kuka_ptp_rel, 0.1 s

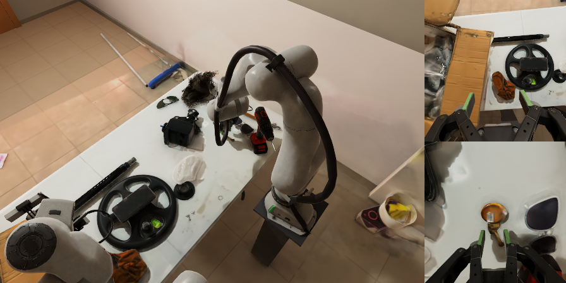R joints -1 16 -15 -143 12 158 -5, 442 -451 38, 0 0 -100, -34 -94 0, 41. L joints 6 -62 5 -161 1 126 11, 347 364 396, 46 2 -89, 0 -100 -2, 90. Camera -98 266 1125, 40 -45 -80, -75 -66 0

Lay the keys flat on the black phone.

R: PTP_REL {A1 -0.19, A2 0.60, A3 0.34, A4 0.13, A5 0.43, A6 0.46, A7 -0.27}
R: GRIP(41.7)
